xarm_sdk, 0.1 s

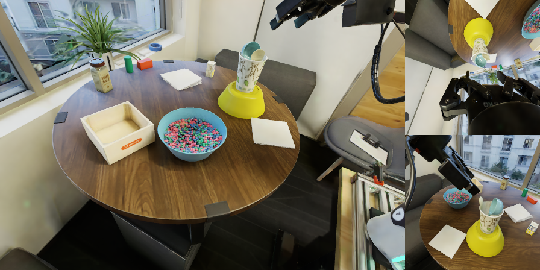R 513 -91 278, 57 -34 -74, 51 86 0, 82. Camera 423 491 396, 32 -66 -68, -86 -51 9
arm.set_servo_cartesian([513.0, -90.5, 277.8, -179.7, 42.0, 149.5])
arm.set_gripper_position(795)

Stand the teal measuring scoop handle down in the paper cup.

arm.set_servo_cartesian([508.8, -87.1, 272.8, -179.5, 40.4, 150.1])
arm.set_gripper_position(792)
